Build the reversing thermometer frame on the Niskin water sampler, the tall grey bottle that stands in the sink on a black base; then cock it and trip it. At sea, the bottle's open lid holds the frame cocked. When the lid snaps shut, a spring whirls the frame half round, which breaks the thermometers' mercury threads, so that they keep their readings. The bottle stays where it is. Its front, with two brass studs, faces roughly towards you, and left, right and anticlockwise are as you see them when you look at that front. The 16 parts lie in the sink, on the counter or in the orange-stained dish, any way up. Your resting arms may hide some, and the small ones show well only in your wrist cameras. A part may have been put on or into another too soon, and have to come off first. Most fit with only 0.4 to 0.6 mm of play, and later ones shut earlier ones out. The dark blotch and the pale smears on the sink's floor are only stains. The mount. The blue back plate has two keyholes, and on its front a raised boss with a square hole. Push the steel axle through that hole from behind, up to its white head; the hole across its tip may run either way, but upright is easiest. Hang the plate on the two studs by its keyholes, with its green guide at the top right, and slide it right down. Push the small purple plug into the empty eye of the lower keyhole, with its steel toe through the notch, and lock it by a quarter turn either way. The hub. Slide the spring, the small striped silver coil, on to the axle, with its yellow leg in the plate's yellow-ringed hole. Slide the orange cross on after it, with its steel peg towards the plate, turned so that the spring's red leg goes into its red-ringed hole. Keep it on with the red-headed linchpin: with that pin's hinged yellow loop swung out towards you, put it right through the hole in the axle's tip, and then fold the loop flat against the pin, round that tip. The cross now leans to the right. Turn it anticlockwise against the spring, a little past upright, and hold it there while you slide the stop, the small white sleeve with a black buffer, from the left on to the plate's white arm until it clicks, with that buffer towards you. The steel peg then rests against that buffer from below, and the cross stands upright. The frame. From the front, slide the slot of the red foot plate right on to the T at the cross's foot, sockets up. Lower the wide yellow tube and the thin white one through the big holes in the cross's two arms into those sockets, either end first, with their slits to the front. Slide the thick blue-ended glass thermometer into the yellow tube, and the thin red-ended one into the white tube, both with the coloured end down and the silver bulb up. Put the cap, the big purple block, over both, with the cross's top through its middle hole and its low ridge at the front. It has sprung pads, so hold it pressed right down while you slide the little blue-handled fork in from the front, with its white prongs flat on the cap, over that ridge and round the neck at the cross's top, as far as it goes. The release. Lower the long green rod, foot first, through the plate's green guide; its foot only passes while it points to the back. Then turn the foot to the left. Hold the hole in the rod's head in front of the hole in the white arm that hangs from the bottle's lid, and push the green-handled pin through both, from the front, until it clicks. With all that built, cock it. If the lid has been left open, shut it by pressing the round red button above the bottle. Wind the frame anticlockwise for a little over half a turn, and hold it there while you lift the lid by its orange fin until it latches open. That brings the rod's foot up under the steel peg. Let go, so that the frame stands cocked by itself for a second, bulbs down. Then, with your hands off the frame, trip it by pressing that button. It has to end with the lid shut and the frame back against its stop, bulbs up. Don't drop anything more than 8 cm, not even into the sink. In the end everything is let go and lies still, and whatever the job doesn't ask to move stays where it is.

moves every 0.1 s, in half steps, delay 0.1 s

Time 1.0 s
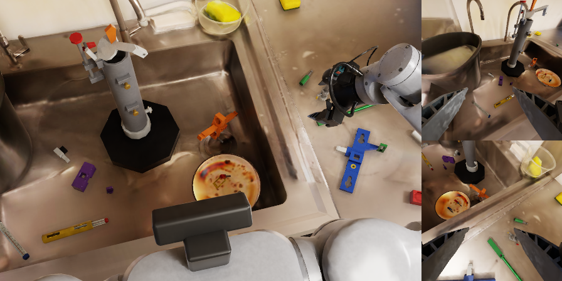C564 R557720380465591523519483597082e617650299 L389697307511561579599499487083e425652192

R484564499487446441500e453456620
R503542512493450437500e444448610
R516518527500454436500e435448599
R521506534501458438500e430450588
R527492538503462440500e429452574
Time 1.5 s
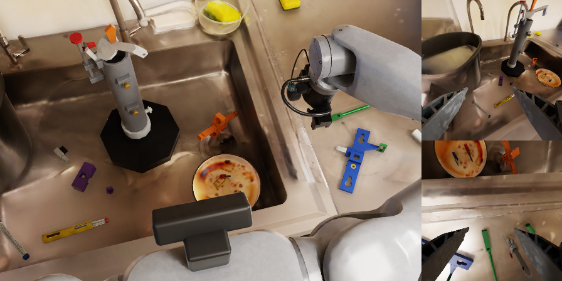C564 R560729383509599513475490596082e606641321 L389697307511561579599499487083e425652192

R528480543505468444500e430456562
R522472544506474450500e436462549
R517470540505480460500e445470537
R509474531505484470500e460478525
R506482519504490482500e475486514
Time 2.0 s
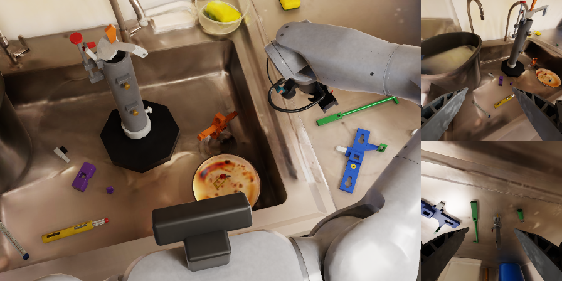C564 R567723393543587523453501588082e593632333 L389697307511561579599499487083e425652192

R501492506503496494500e490492505
R502496502
hold
hold
hold
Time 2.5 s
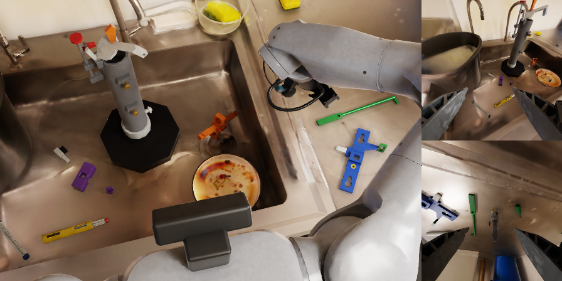C564 R567722394545586524451501587082e591631334 L389697307511561579599499487083e425652192

R500500500500500500460
R500500500500500500460
R500500500500500500465
R500500500500500500484
R500500500500500500494
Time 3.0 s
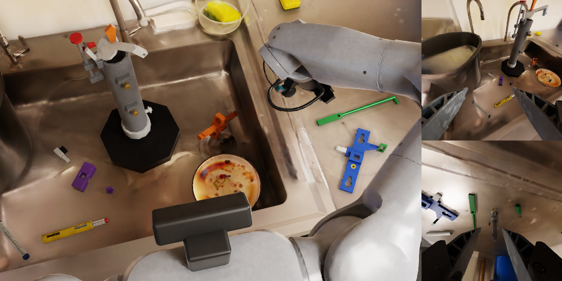C564 R567722394545586524451501587034e590631334 L389697307511561579599499487083e425652192

hold
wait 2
R507518511
R514534519500500502500
R519538518498500504500
R513526511
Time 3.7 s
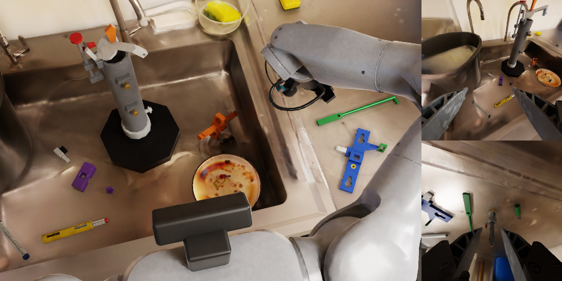C564 R569727397544586525450500587033e590633335 L389697307511561579599499487083e425652192

R511520507
R510518505e496500504
R510518503e494498503
R510512505
R506510505
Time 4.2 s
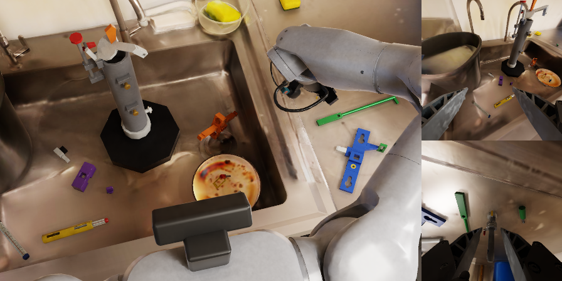C564 R571731398543587524451500587033e590634336 L389697307511561579599499487083e425652192

R506510503
R506512501
R506510501
R504510500
R504508502
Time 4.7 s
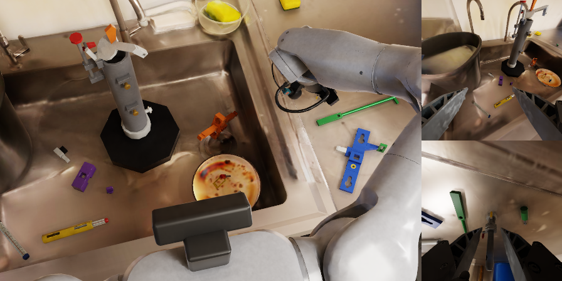C564 R572733399544587524451500587033e589635336 L389697307511561579599499487083e425652192

R502504500500500500467
R502502500500500500467
R500502500500500500481
R500502500500500500481
R502502500500500500481
R502502500
R500502500
R500502500
R502502500
R502498500
R500494500
R500484498
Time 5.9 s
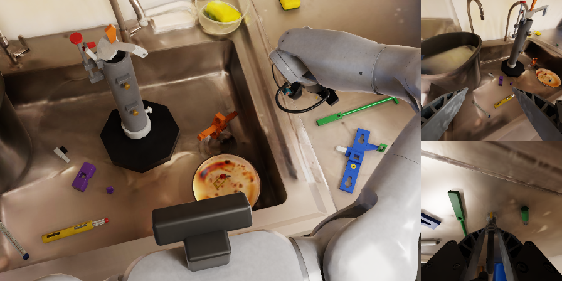C564 R572733399543587525451500587020e590635336 L389697307511561579599499487083e425652192

R502476498
R502470500
R502466500
R502462502
R502460502
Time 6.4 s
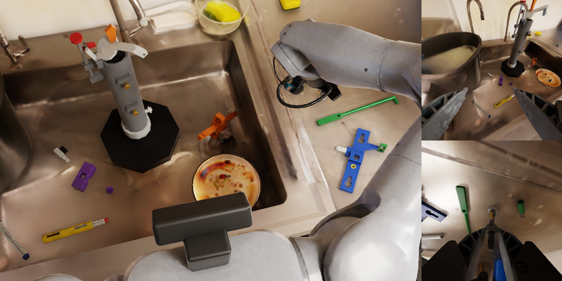C564 R572726399543587524451500587020e591632334 L389697307511561579599499487083e425652192

R502460502
R502458500
R502458500e499470488
R502458502e497466490
R502462504
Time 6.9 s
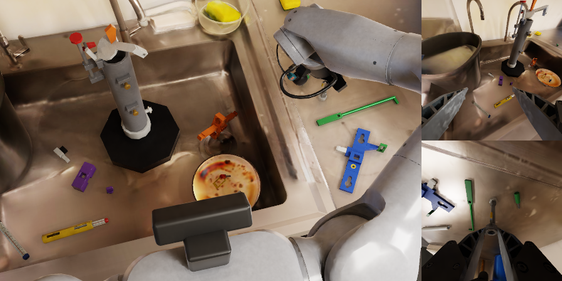C564 R572716399543587524451500587020e591627332 L389697307511561579599499487083e425652192

R500470502
R500484500
R500494500
hold
hold
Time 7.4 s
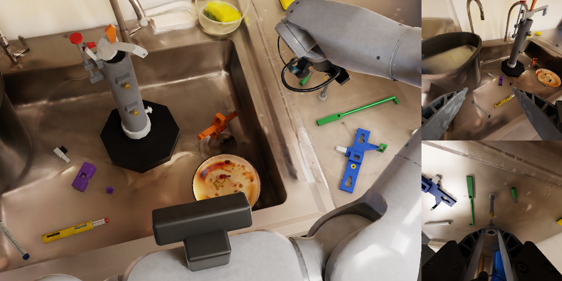C564 R572712399544587525451500587020e593625330 L389697307511561579599499487083e425652192

R529502490495504510490
R558502483490508519490
R564502483492510519490
R554520503494512520490
R551540518492512521490e508518499
R552548525490512521490e499520510
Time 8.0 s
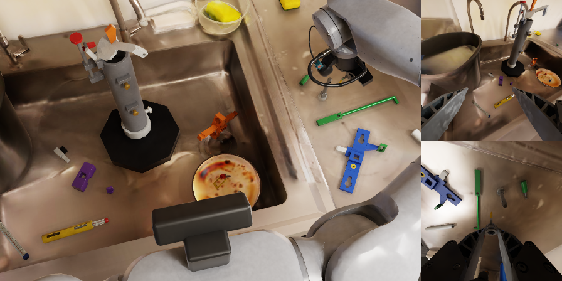C564 R584716399528595515456498590020e599629326 L389697307511561579599499487083e425652192

R543550532490512519490
R531554539490510519490
R525552536490508517490
R518540526493508511490
R513536517495506508490
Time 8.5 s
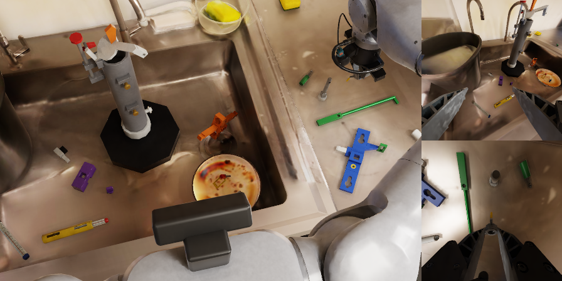C564 R592728407512599505464500593020e595636332 L389697307511561579599499487083e425652192

R505534512497502506490
R505532506498502504490
R503526506498502504490
R503520506
R502516504498502502490
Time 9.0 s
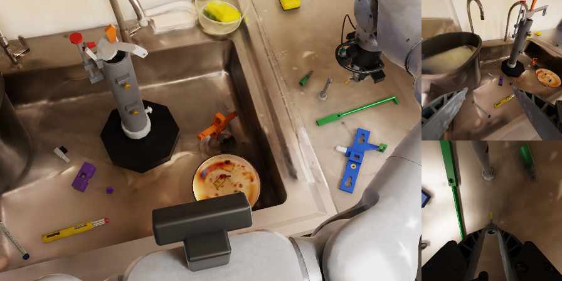C564 R593734409509600503466500594020e592641335 L389697307511561579599499487083e425652192

R500514504
R502514502500502502490
R502514502500500504490
R502512502
R502510504498502502490
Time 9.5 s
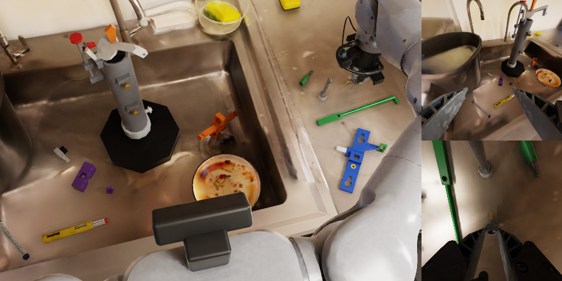C564 R593737409506600502467500594020e591643337 L389697307511561579599499487083e425652192

R498506502
hold
hold
hold
R500504500
R500506500
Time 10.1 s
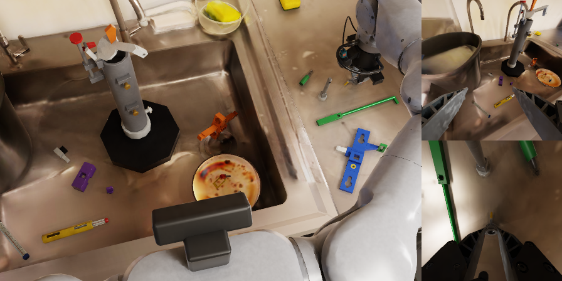C564 R593738409506600501467501594020e590644338 L389697307511561579599499487083e425652192

R500506500
R500506502
R500506502
R498504502
R500500500
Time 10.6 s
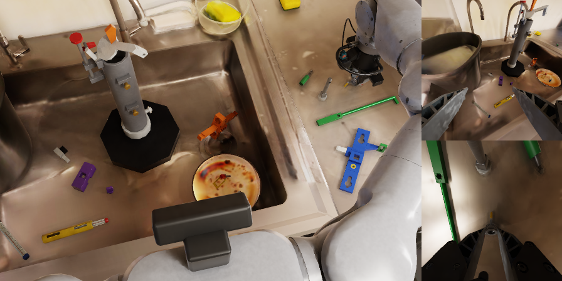C564 R593739409506600501467501594020e590645338 L389697307511561579599499487083e425652192

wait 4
R500500500500500500514
R500500500500500500509
R500500500500500500507
hold
hold
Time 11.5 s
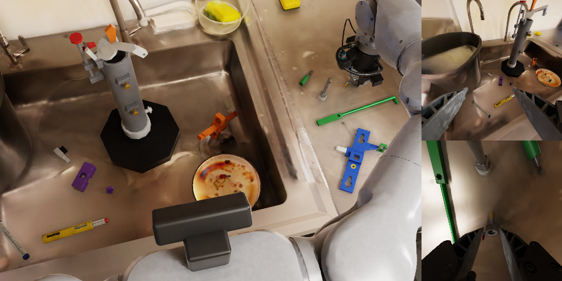C564 R593739409506600501467501594029e591643337 L389697307511561579599499487083e425652192

hold
R498464500
R494430497500504500500
R469414487502510502500
R442416475501514506500
R425424465499514508500
R421428465501514508500
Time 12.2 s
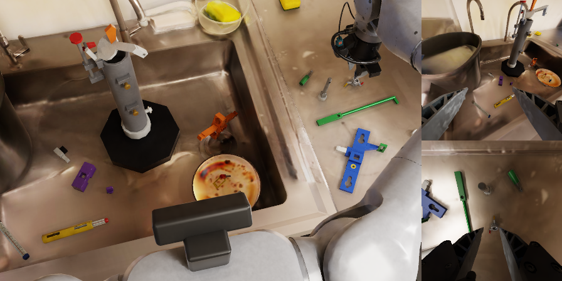C564 R584722404504600500477501597029e595636333 L389697307511561579599499487083e425652192

R442456475502510504500
R467480487
R483496490500502502500
R485498491
R487496493500504502500e494484499
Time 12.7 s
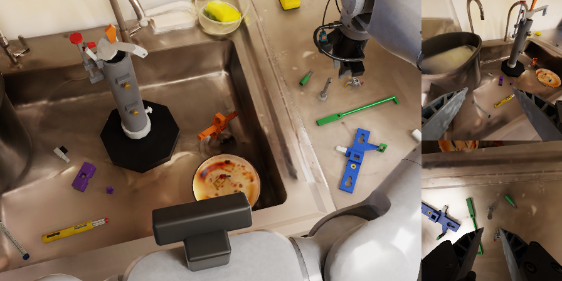C564 R575716400501600500482500598029e597631329 L389697307511561579599499487083e425652192

R488496495e492482501
R492494497
R488496497
R490498497500502500500
R496500500
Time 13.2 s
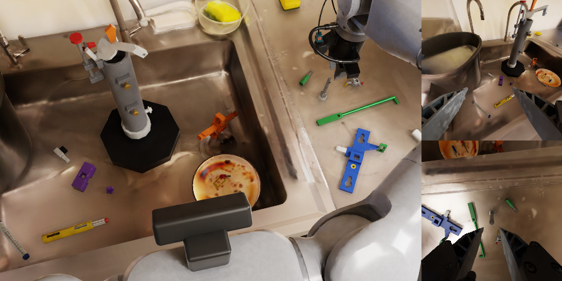C564 R572716398501600500484500599029e596629329 L389697307511561579599499487083e425652192

R498498500
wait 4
R498530500500500502495
R496560502500500502495
R500564496
R500550496
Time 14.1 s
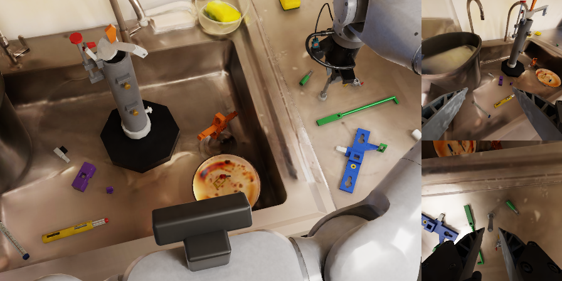C564 R571724399500600500484500599024e596631330 L389697307511561579599499487083e425652192

R500532498
R500522500
R498514502
R498508502
R498504502500500500476
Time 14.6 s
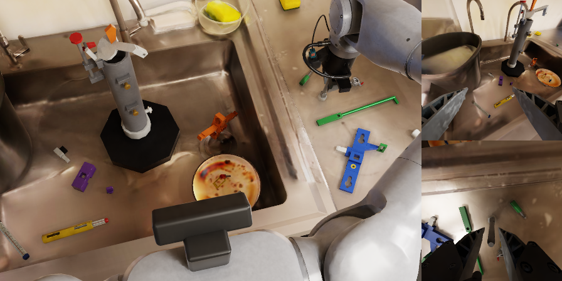C564 R572729398500600500484500599024e595634332 L389697307511561579599499487083e425652192

R498502502500500500476
R498500502500500500489
R500500500500500500491
R500500500500500500491
R500500500500500500491
R500486500
R500472500
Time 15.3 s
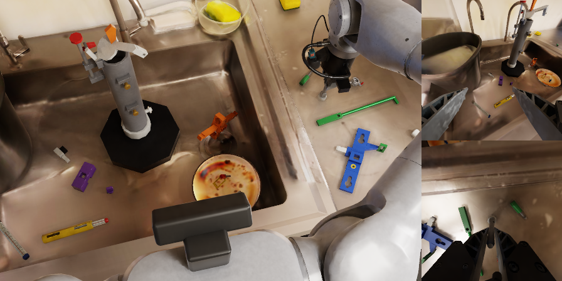C564 R571728398500600500484500599010e595633331 L389697307511561579599499487083e425652192

R500452502
R502440502
R502460504
R502486504
hold
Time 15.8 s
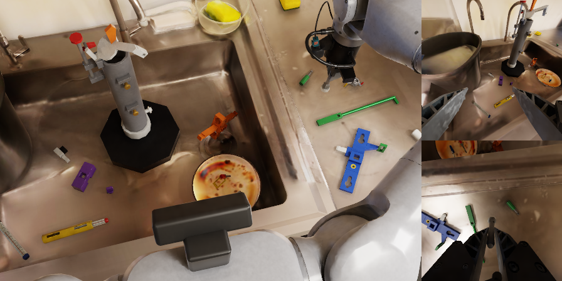C564 R571719399500600500484500599010e597631329 L389697307511561579599499487083e425652192

hold
R467486505505484510491e508502495
R397450511520450530491e524506480
R347410511534426543491e535510471
R373408503533438535491e530508473
R444452499517474517491e515504485
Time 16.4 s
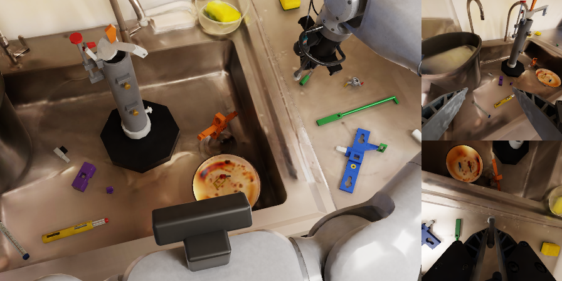C564 R548706400475596513448476582010e600632326 L389697307511561579599499487083e425652192

R488488499504496504491
hold
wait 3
R492504501502498502491e500502502
R476514502505490506491e500512504
R452526502511480511491e501524506
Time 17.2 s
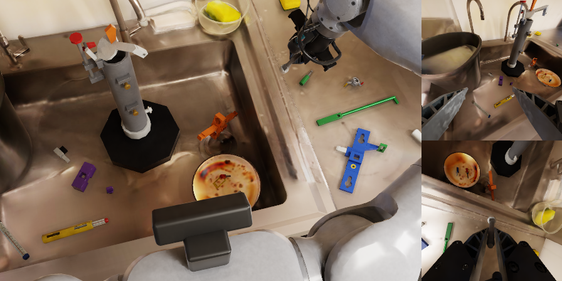C564 R544705400471594515445471579010e602634325 L389697307511561579599499487083e425652192

R428534496515472517491e503534508
R407538484518464524491e505544506
R390536470520460530491e508552505
R380526451519458538491e510558499
R376514429516456544491e513560493
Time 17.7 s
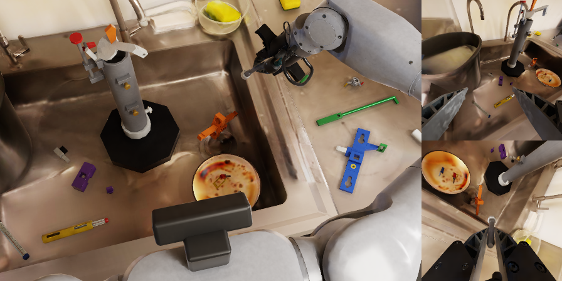C564 R516711395440578517435440546010e603645326 L389697307511561579599499487083e425652192

R381498409516456550491e515558487
R393482394512456551491e515556483
R412468382508458551491e516554477
R430454378506462551491e516548473
R450450377502466546491e517540471
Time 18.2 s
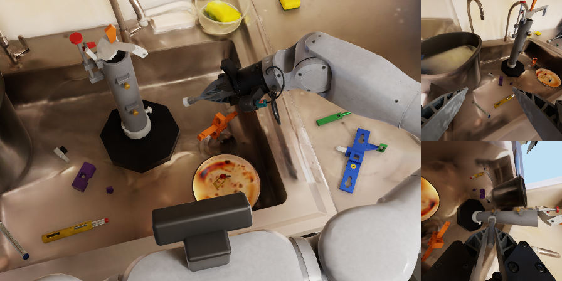C564 R492703370410544497456412517010e606656322 L389697307511561579599499487083e425652192

R470450385500468542491e517534471
R485454396497472536491e514526475
R495462415496478528491e512520477
R501470438496484520491e510514483
R503482464497492512491e507508489
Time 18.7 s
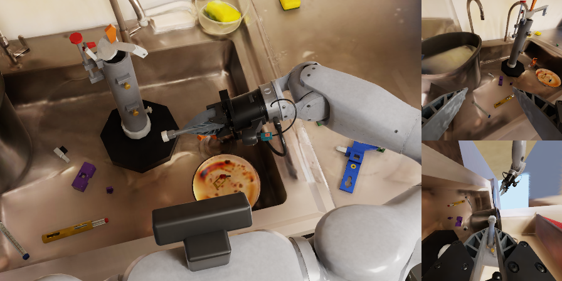C564 R488691346405516475481402510010e609662317 L389697307511561579599499487083e425652192

R501494486e503502494
R500498496
hold
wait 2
L505500506500502500500e494500501
L518498522504510498500e479500510
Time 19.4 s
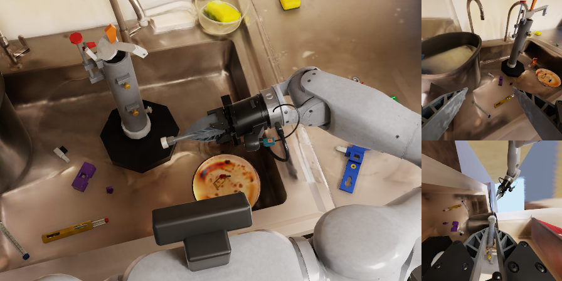C564 R488690344405514474483402511010e610663316 L389697308512560579599499486083e422652194

L538496545508522495500e458498520
L559498563509530491500e439498535
L580498575511538489500e426498548
L599496583513544487500e416498563
L613496582514548483500e411498577
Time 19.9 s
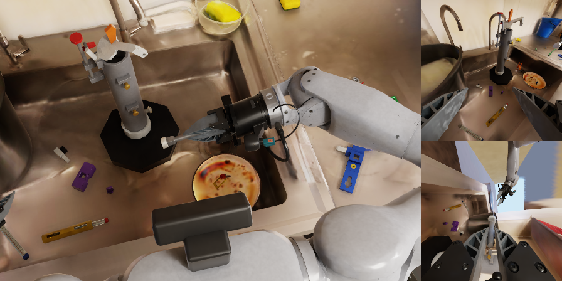C564 R488690344405514474483402511010e610663316 L405695323537551578592495460083e410651203

L628496575514552481500e412498591
L639496564514554481500e417498603
L644496553512554479500e426500612
L645498539510552479500e438502619
L640498526508548479500e449502620
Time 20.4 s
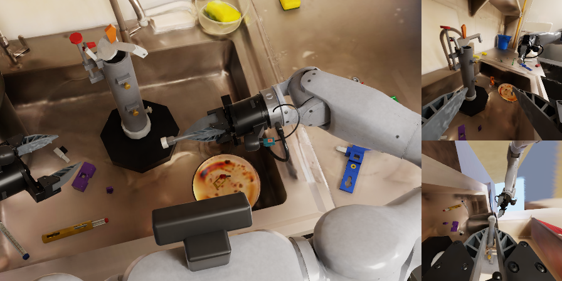C564 R488690344405514474483402511010e610663316 L440693339576531557562489422083e391651228

L633498514506544480500e462504615
L618498504506540482500e475504608
L603498497503536484500e486506597
L583500493503528486500e493504582
L561498493503520490500e497502560
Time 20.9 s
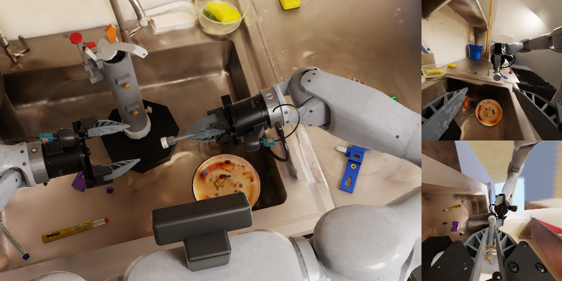C564 R488690344405514474483402511010e610663316 L468692340594515529531486406083e384652251

L537500495501512494500e499502536
L514500499e501502516
hold
hold
hold
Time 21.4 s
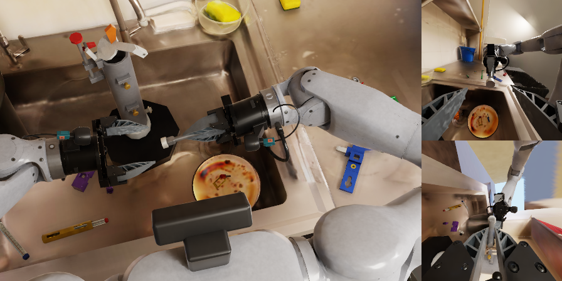C564 R488690344405514474483402511010e610663316 L472692340596512524526485405083e384652258

hold
L500500500500500500460
L500500500500500500460
L500500500500500500464
L500500500500500500483
L500500500500500500494
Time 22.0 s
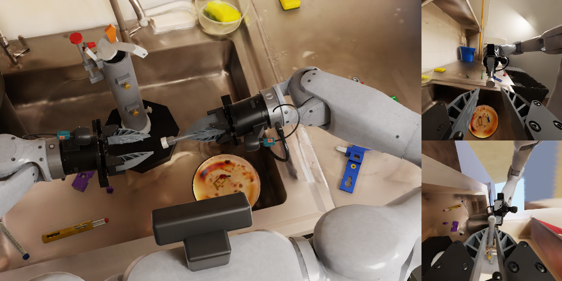C564 R488690344405514474483402511010e610663316 L472692340596512524526485405033e384652258

hold
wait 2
L506500501
L510500501
L512502501
L512502501
